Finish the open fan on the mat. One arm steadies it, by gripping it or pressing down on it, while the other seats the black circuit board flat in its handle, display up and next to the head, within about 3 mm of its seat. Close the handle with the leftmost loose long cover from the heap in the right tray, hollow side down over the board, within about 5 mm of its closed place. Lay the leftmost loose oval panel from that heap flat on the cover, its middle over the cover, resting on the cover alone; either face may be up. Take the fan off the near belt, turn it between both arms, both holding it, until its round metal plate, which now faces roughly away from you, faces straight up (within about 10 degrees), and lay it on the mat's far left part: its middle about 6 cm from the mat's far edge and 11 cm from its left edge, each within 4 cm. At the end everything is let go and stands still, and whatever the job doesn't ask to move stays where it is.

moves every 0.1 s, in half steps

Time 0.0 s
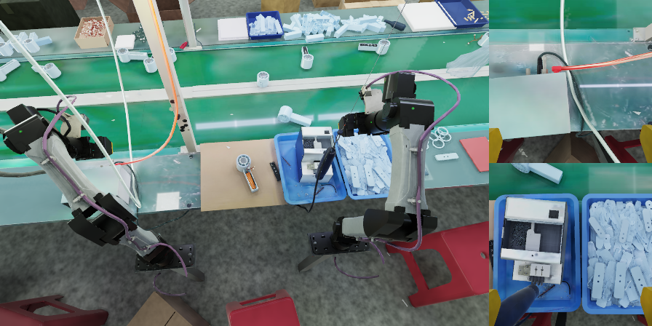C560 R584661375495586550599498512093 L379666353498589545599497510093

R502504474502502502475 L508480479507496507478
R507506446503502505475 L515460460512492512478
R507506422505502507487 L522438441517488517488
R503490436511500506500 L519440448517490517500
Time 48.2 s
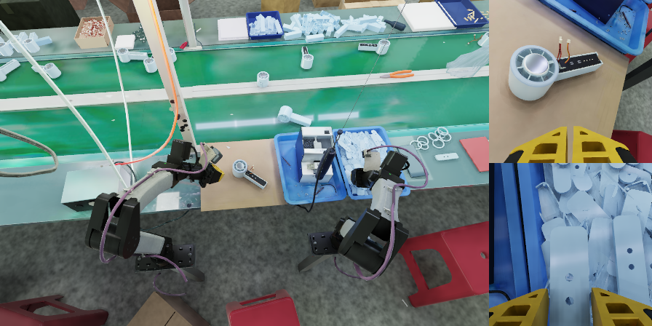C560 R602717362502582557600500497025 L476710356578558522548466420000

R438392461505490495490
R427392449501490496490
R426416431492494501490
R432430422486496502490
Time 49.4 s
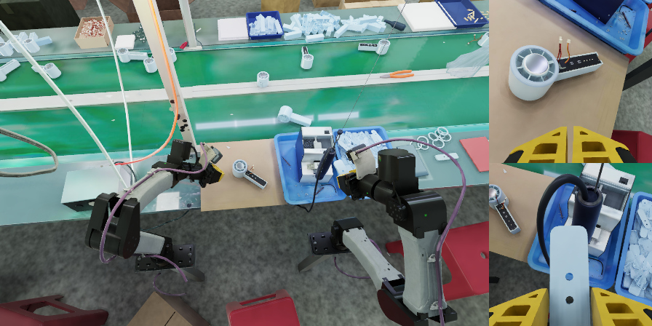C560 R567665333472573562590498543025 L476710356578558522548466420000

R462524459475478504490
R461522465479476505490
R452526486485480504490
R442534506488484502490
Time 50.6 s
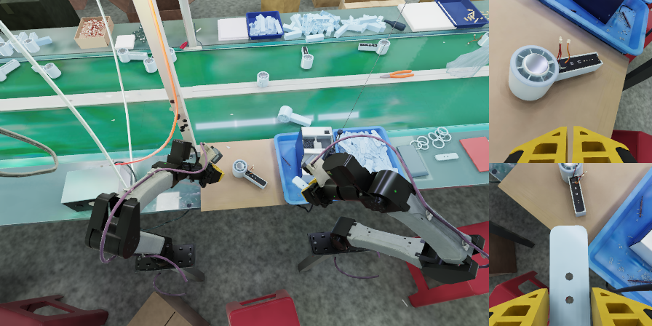C560 R541678330451580535567509573025 L476710356578558522548466420000

R434542546508502499490
R435542548510502500490
R435546550512500502490
R428560553512498500490
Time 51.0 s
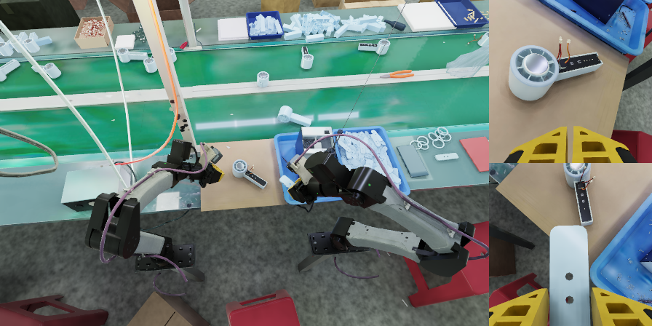C560 R533684333451580534566509575025 L476710356578558522548466420000

R444550545510500500490
R445552548512496500490
R447556552514494502490
R444568555514492502490
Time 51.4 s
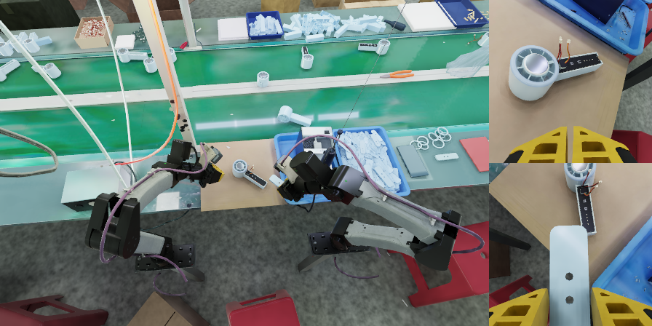C560 R526694339452581534564506577025 L476710356578558522548466420000

R456556545510494502490
R456556545510494504490
R454558547511492506490
R453578553510490504490
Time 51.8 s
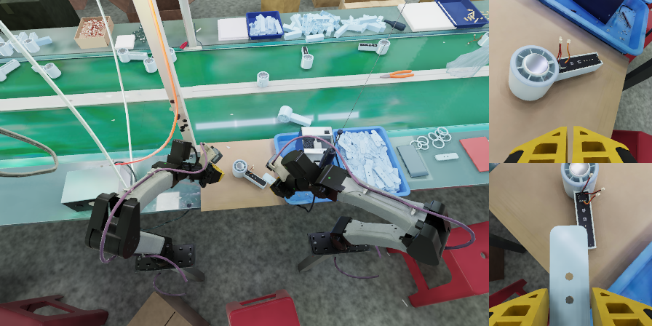C560 R520703345451581533561504579025 L476710356578558522548466420000

R463564540508492501490
R462558542512492504490
R462560544513490506490
R463576549511490506490
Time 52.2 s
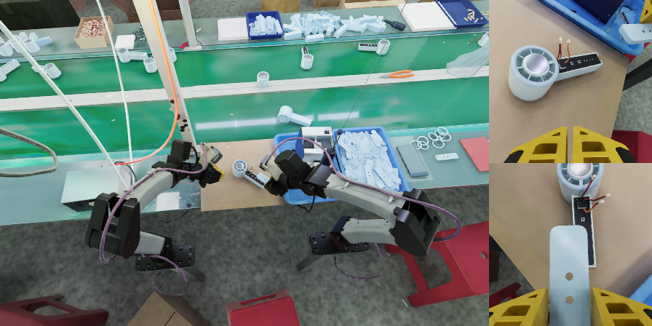C560 R516712350450580533558503581025 L476710356578558522548466420000

R473568538510492504490
R468548535509494506490
R464532534509496506490
R466534533507498505490
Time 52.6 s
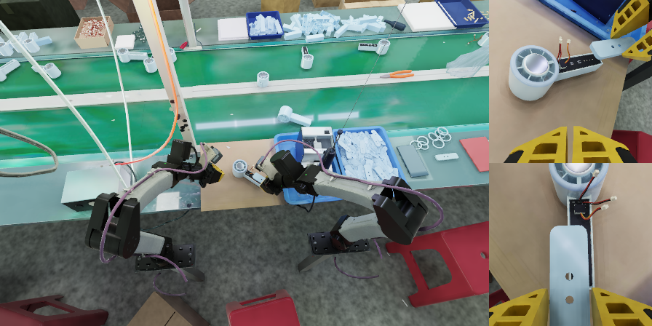C560 R512720354449580532555502583025 L476710356578558522548466420000

R471530530508500503490
R473520530507500505490
R475516528507500505490
R477516527508500503490
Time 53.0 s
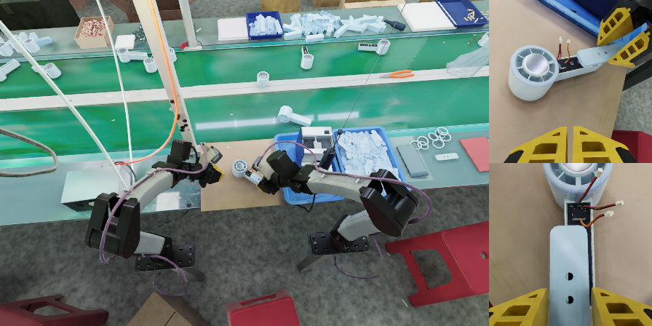C560 R510723356449580532555502584025 L476710356578558522548466420000

R477512527508500503490
R475510526508500503490
R477510527508502503490
R482508521506502503490
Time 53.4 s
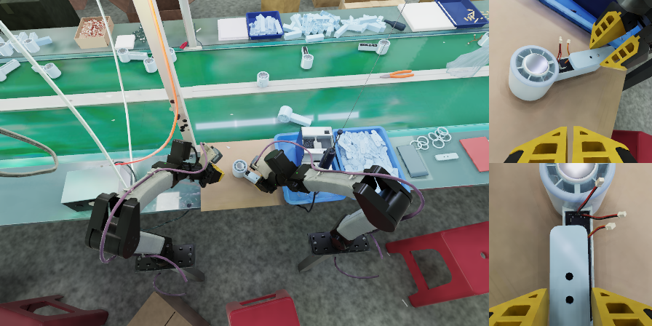C560 R508725358448579532554502584025 L476710356578558522548466420000

R487506518506502503490
R489504516506502503490
R489504514506502503490
R489504514
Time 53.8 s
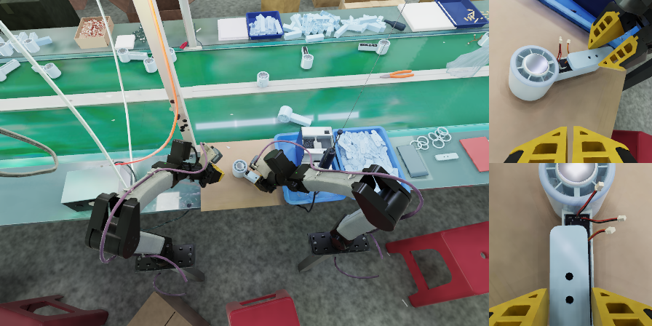C560 R508725358448579532554502584025 L476710356578558522548466420000

R489506514
R492504513
R496502510
R499498508
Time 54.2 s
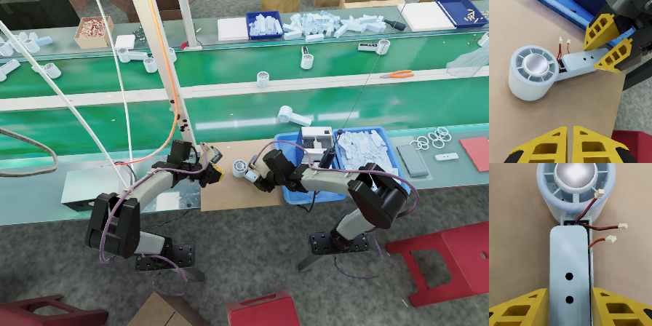C560 R506726359447578533554501584025 L476710356578558522548466420000

R501498504
R504502503
R504502503
R504502501
R504502501
